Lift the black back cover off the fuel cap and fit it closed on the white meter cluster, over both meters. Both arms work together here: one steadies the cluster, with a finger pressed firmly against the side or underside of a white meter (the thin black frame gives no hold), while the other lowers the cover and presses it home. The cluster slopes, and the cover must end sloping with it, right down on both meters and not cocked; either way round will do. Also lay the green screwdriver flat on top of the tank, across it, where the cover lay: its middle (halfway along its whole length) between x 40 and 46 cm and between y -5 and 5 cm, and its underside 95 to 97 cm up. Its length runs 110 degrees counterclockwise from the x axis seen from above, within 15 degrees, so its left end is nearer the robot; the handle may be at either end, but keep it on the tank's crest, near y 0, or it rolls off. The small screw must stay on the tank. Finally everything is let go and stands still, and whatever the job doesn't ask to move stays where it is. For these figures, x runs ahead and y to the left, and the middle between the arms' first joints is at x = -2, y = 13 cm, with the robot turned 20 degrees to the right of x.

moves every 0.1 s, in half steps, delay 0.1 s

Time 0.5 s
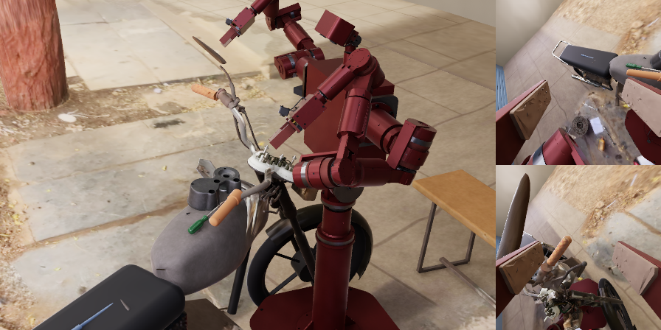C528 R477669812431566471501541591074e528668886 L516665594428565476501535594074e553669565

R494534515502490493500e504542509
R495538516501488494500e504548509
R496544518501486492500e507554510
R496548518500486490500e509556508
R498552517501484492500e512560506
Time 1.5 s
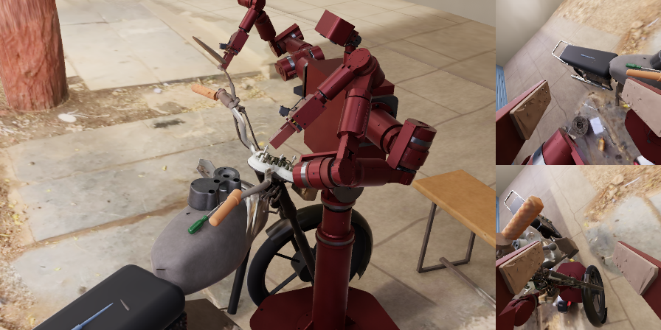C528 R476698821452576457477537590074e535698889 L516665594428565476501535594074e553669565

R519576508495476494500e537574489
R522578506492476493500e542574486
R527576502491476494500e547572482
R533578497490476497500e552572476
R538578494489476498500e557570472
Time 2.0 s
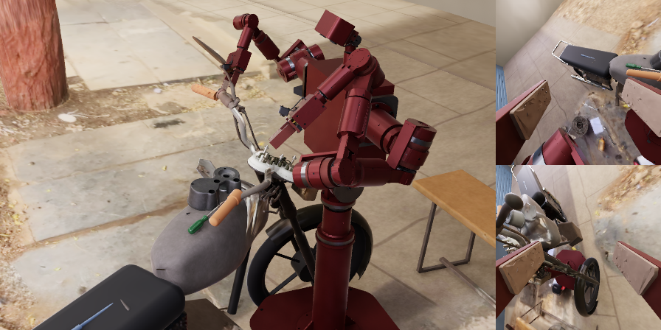C528 R482719823469576444458542580074e546717885 L516665594428565476501535594074e553669565

R541576488484476499500e560566467
R546574485484476502500e562562463
R551572481484476502500e564558459
R552568476482478503500e566552455
R555564470480480507500e570548449
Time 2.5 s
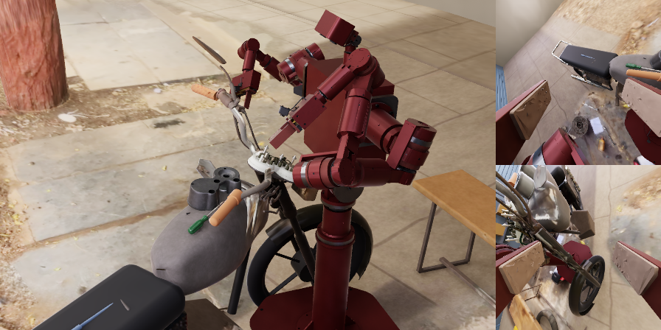C528 R494740819483568429438549561074e562734875 L516665594428565476501535594074e553669565

R559558468479482509500e573542444
R560554464479482509500e571536441
R561548458477484510500e571530438
R562542455477488513500e573524434
R560536454477490515500e572518430
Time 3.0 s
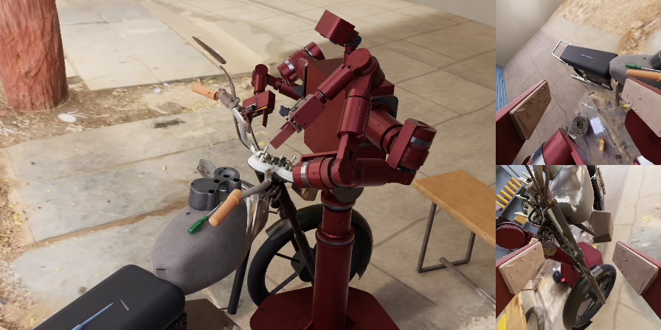C528 R511756809492552415423551538074e581744860 L516665594428565476501535594074e553669565

R561530451477492515500e568512431
R558524448477494515500e565506427
R554518446478496517500e561502428
R552512446479498519500e558496428
R550506447479500519500e554492426
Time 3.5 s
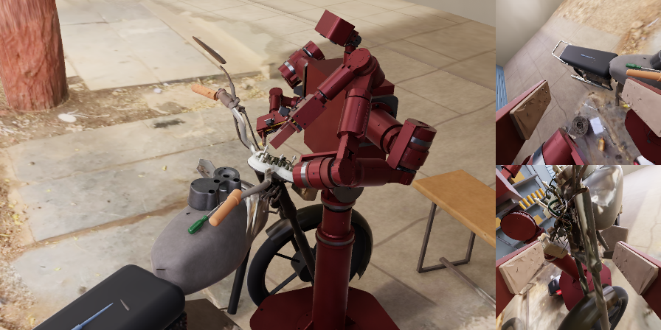C528 R527763794493532406412542521074e599746841 L516665594428565476501535594074e553669565

R546502448479502519500e550488427
R540498447480504520500e547484429
R536496448482506519500e542480430
R532492450483508518500e538478431
R529488453485510519500e535476433
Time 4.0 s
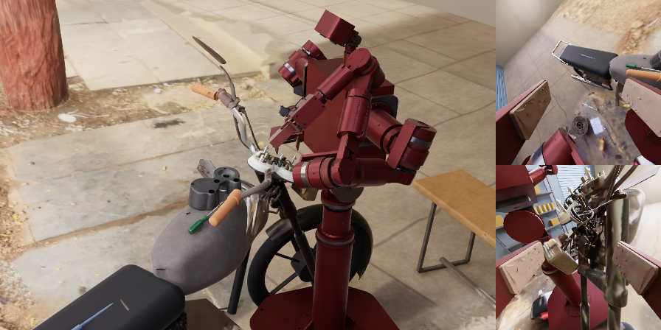C528 R539763780487513402405526516074e612742822 L516665594428565476501535594074e553669565

R524486456486510518500e528476438
R520486457488510517500e523476442
R517486459489510516500e522476446
R513484465490510513500e517476449
R510484467490512513500e515478453
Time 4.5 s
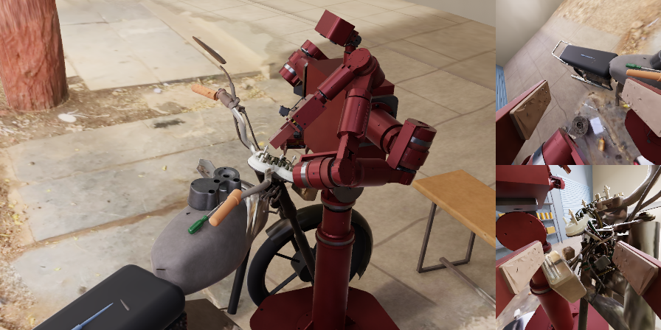C528 R546760767479498402403511521074e619735806 L516665594428565476501535594074e553669565

R508486471493512513500e513478457
R505486476494510509500e509480463
R503488480496508508500e506484468
R502490483496508508500e505486474
R502492489496506505500e504488479
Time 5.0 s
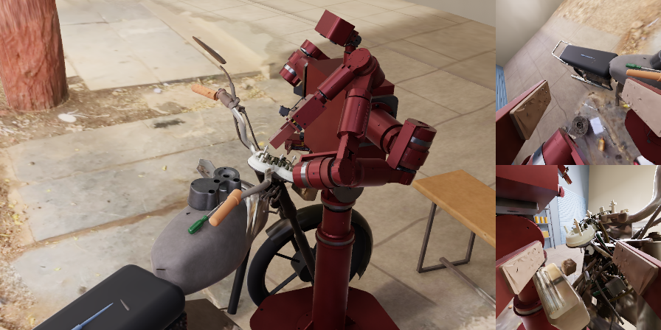C528 R548756760472490405404501528074e622730796 L516665594428565476501535594074e553669565

R500494493497504502500e502492486
R498498497e501494492
Re502496496
R498500504
R498500504
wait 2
L496502505503500498500e497502502
L482510519511500494500e489506508
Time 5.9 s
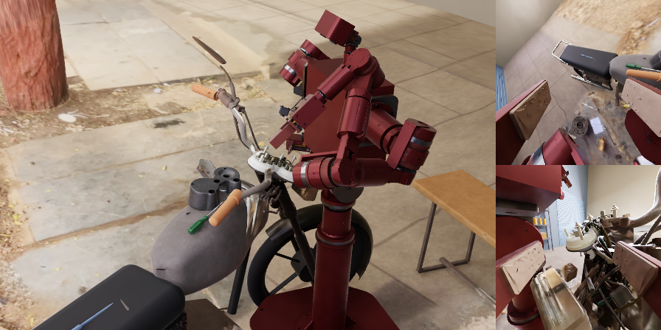C528 R549755758470488405405500530074e622729794 L516665594428566477501535594074e552669566

L466522538521502489500e479514519
L452534556531502481500e469520529
L441544575539498475500e461526538
L434556588544496469500e457532546
L429566602548492464500e454540552
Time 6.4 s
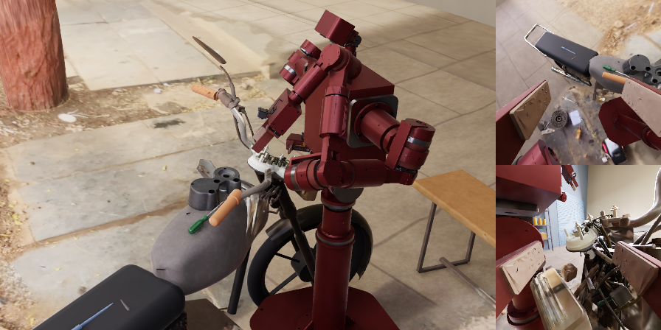C528 R549755758470488405405500530074e622729794 L504673608440580497504507600074e545674573

L428574610550488460500e453546561
L430584616550484457500e455550567
L434592621549480452500e461554568
L439598622546476448500e465554572
L451600620540472450500e471554575
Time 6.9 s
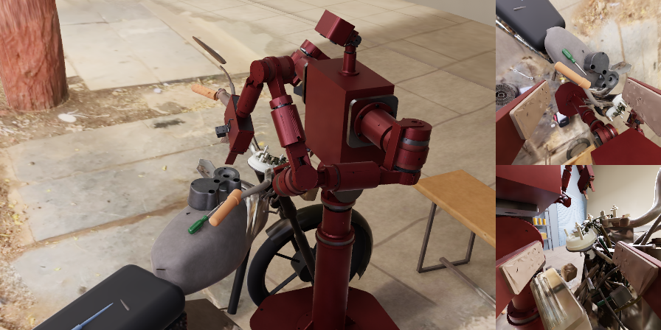C528 R549755758470488405405500530074e622729794 L484695639474591532481463591074e534687589

L460602616534472452500e477554573
L469602607529474453500e485550569
L477596595523474455500e489544564
L485586582518476461500e494538558
L491572567511480469500e498532547
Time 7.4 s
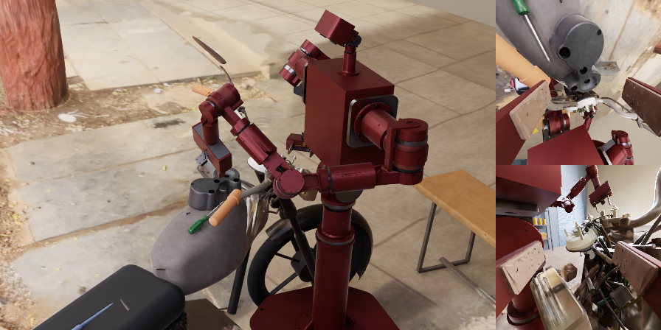C528 R549755758470488405405500530074e622729794 L475721668502584555440458568074e529700607

L496554548507486477500e498522534
L501530527505492486500e501514517
L502512509e499506506
L500502503
hold
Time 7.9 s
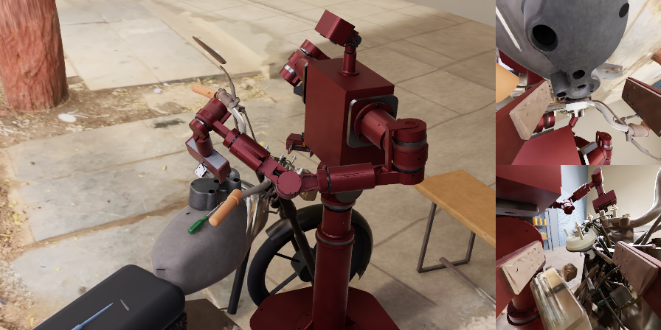C528 R549755758470488405405500530074e622729794 L474731676509580559428464559074e528704614

hold
hold
hold
L499510506501500502481
L500522510503502500481
L500526513503502500495
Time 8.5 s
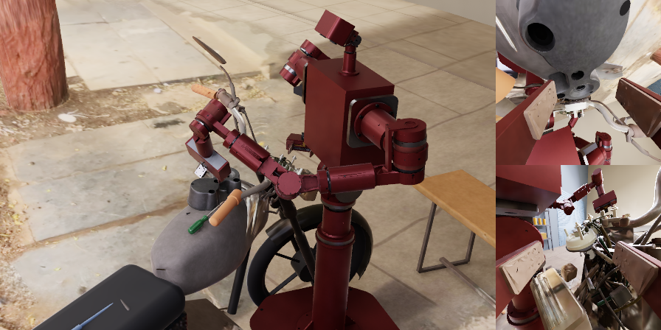C528 R549755758470488405405500530074e622729794 L474733677509580560428463559059e529705614

L500518510
L501516512e504502489
L501520514e503502488
L503524513
L501518512503500500500
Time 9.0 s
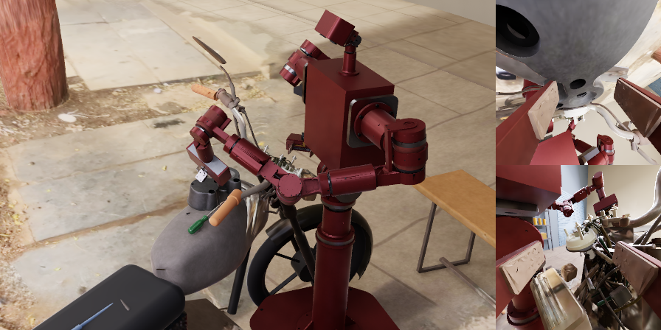C528 R549755758470488405405500530074e622729794 L474738681509579560429463559057e529707614

L500518513
L500500500
hold
L500492493
L501492494
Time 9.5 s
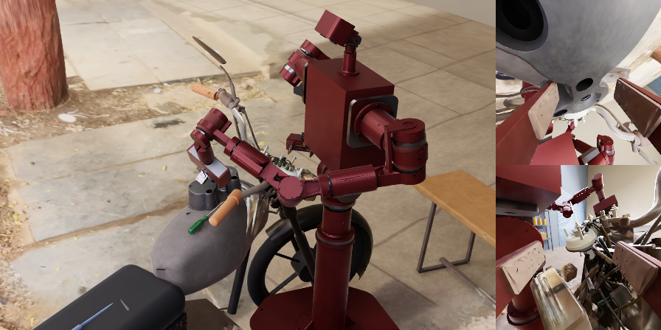C528 R549755758470488405405500530074e622729794 L474739681509578561429462559057e530709614

hold
hold
hold
hold
hold
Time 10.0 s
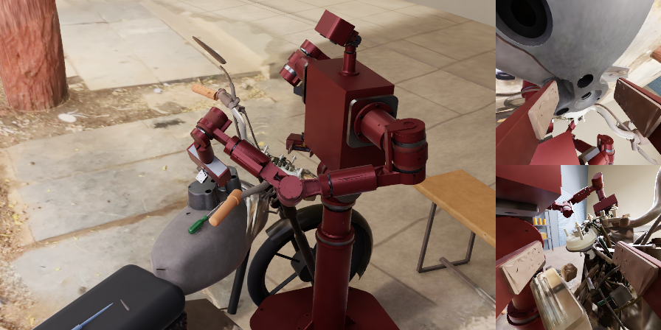C528 R549755758470488405405500530074e622729794 L474738681509579561429462559057e530708614

L498506504500500497509
L498510507501500494509
L500508507501500494500
L500508507499500496500
L499508506499500496500
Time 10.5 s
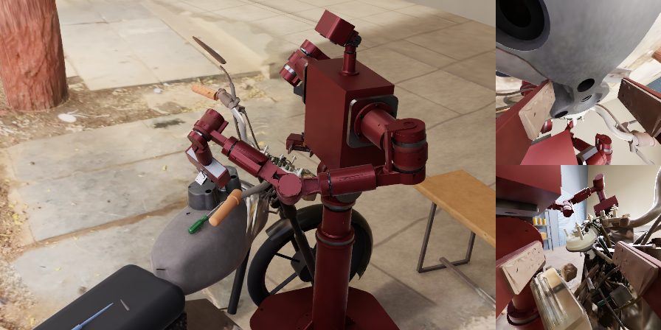C528 R549755758470488405405500530074e622729794 L474740682511578562427464559065e529707615

L500506507e496482498
L499506506499500496500e496482495
L500506503
L500504503500500497500
L501504504
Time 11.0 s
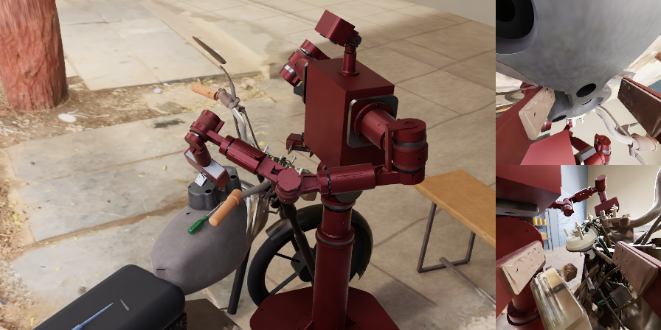C528 R549755758470488405405500530074e622729794 L474742683514578561426467559065e528704616

L501504504500500497500
L500504503
L498504504500500497500e497484500
L500504503e498482497
L500500503
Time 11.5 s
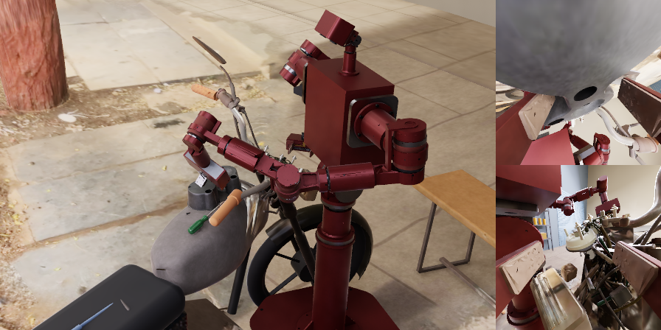C528 R549755758470488405405500530074e622729794 L474743685517577562425469559065e528703618

L500502503500500497500
L500504503
L500502503
L500504503
L501504504500500497500
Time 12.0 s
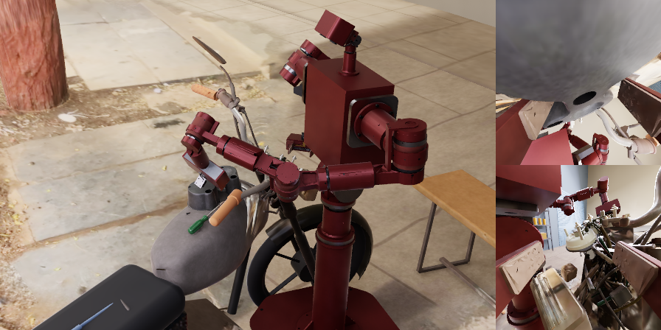C528 R549755758470488405405500530074e622729794 L474743685517577562425470559065e528701619

L500504503e498484507
L500502503e498484504
hold
hold
hold
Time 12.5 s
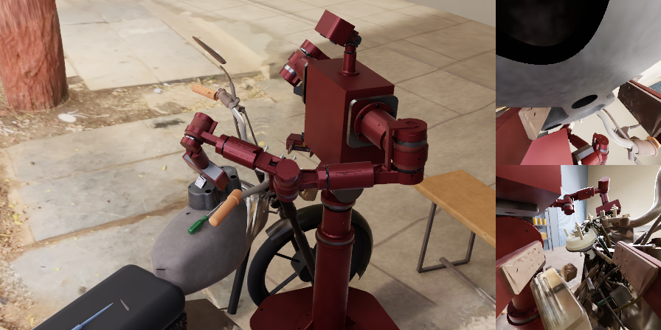C528 R549755758470488405405500530074e622729794 L474744686519576562425471559065e527700619

hold
L500500500499500498460
L500500500499500498460
L498500501500500500460
L500502500500500500460
L500500500500500500460
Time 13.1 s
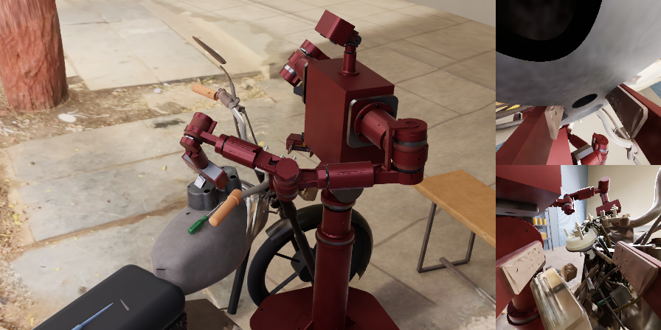C528 R549755758470488405405500530074e622729794 L474744686519577562425471559041e527699619

L504476499
L508454501
L511442504
L515438506
L524428512
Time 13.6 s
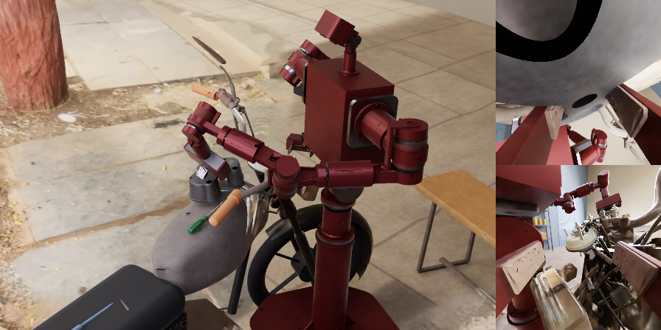C528 R549755758470488405405500530074e622729794 L476735686519577561424471559041e527695617

L532420516
L529426515
L525434513e501456484
L513464507e502468489
L502492499
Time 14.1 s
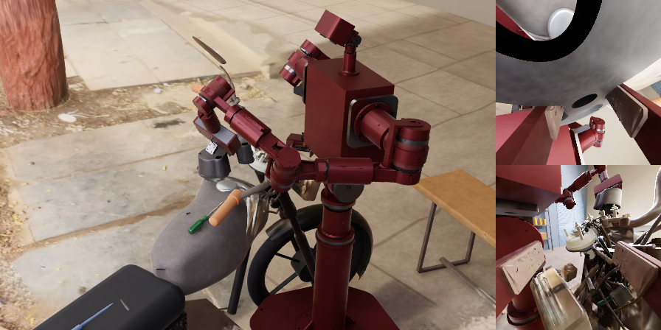C528 R549755758470488405405500530074e622729794 L483716690519577561425471559041e527688613

hold
hold
hold
L511490524499508506490e498486511
L546472580497530522490e497456532
L599468633494556535490e500424553
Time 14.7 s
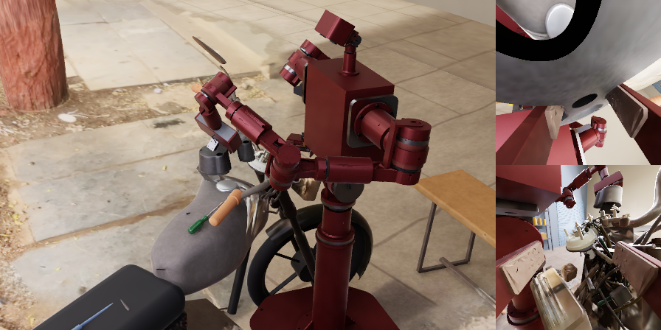C528 R549755758470488405405500530074e622729794 L486714694519578560430468564041e527683615

L645492646488570537490e506408571
L663532617482568529490e515410572
L647556574481556517490e519426564
L590546532486532508490e515454539
L534518509495512504490e505484514
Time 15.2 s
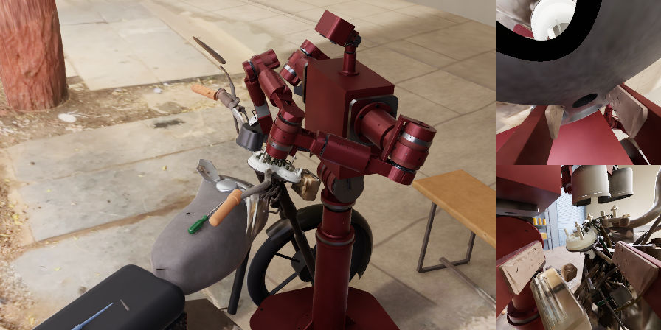C528 R549755758470488405405500530074e622729794 L522719723526589536483467593041e529664631

L506504501
hold
hold
hold
R500504493504504499460
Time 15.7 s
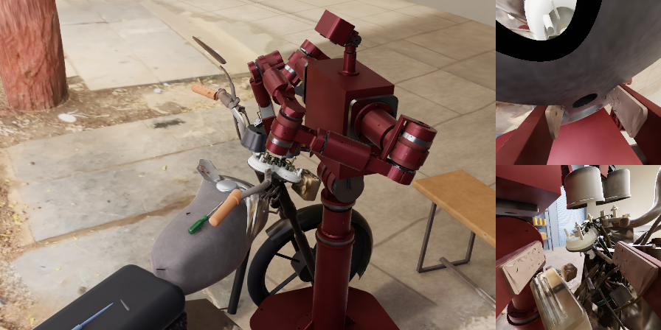C528 R549755758470488405405500530074e622728794 L524721724526590534487468594041e530662633

R497508487508506497460
R499506488506502498460e517478519
R499506488506502498463e520476533
R499508486508504497485
R499506488504504499500 Le506482501
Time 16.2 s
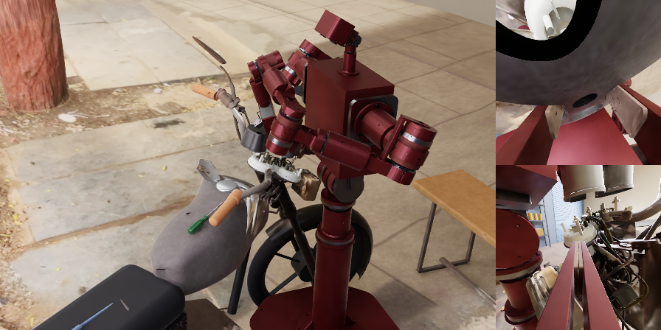C528 R548757755466494406406500534000e625724796 L524721724526590534487468594041e530662633

R499508488505504496500e515480523 Le507480500
R498510484506504495500e519472531 L501500502
R502506489
R499506488506502498500 L503502500
R499508486508504497500e513474517 L503502500
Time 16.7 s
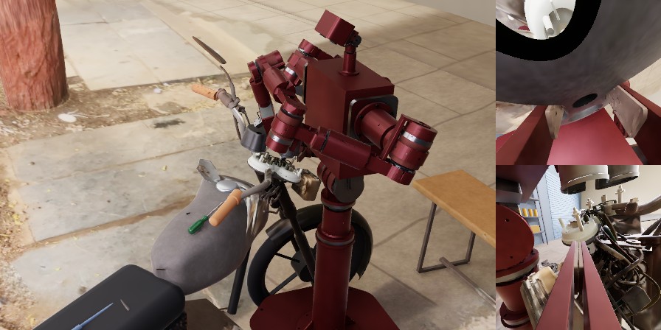C528 R547759752463499407407501537000e628719798 L524721724526590535487468594041e531660633

R499506488506504498500e514476535 L504502502
R500508490506502498500 L504502502
R499508486508504497500 L501504502e507482500
R499506488505504496500e509482521 L501502502500498500490e507480500
R499506488505502496500e510484536 L501502502
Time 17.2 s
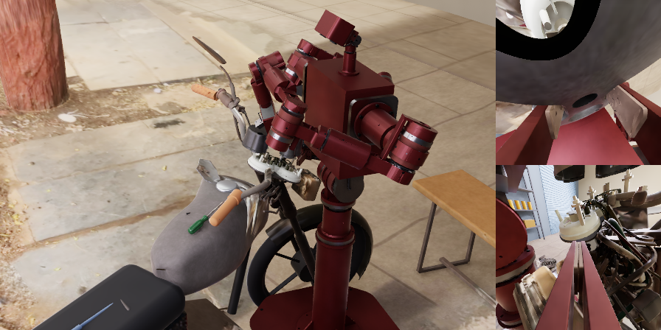C528 R547761748460506409409501540000e631713800 L525721724526590535487468594041e531659633

R499510486508502497500 L504502502
R499506488506504498500
R499506488506504498500e507484522 L501502502
R499508486506504498500e508484534 L501504502
R502506489503502498500
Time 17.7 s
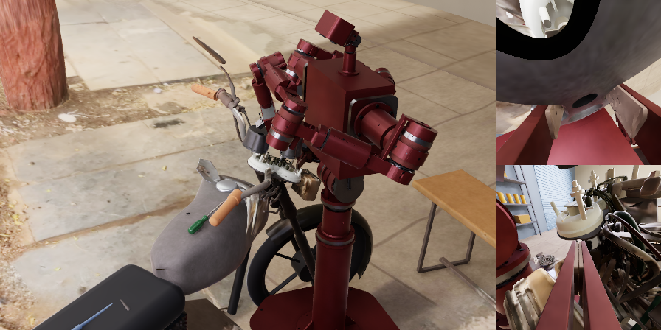C528 R546763745457512411410500543000e633709804 L526722725526590535487468594041e531658633

R499508488505502496500 L503502500e506484498
R498510484508504497500 L504502502e507482500
R499506488506504498500e504488525
R499506488506504498500e505490536 L501502502
R499508486508502497500 L503504500
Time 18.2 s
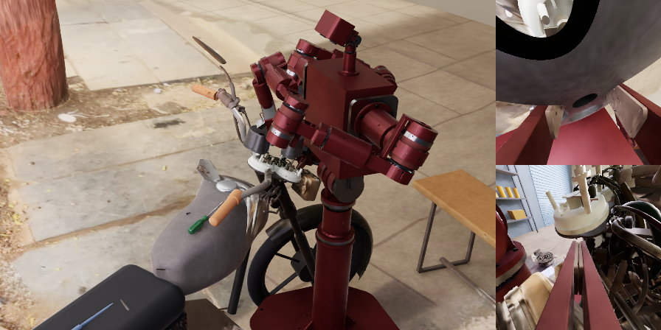C528 R546765741454518413412500547000e634706806 L526722725526590535486468594041e532657633

R499506488505502496500
R499506488503504498500 L501502502
R496508485506504498500e501498517 L502502503
R496504488e501502532 L503502500500498500490
R497504490 L503504500e505484496
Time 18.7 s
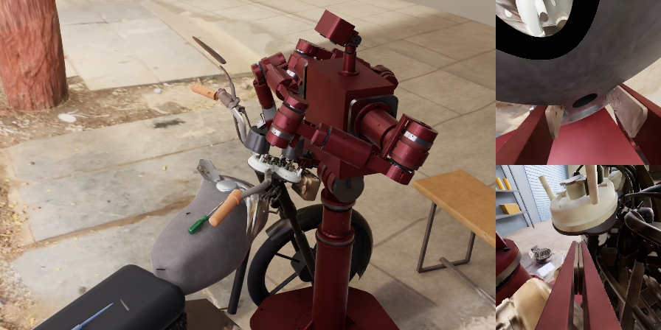C528 R545767738452524415413500549000e634704808 L527722725526590535486468594041e532657633

R493506488
R494504489
R494502489e497510522 L501502502
R494504489e498514527 L503502500
R496504491 L503502500
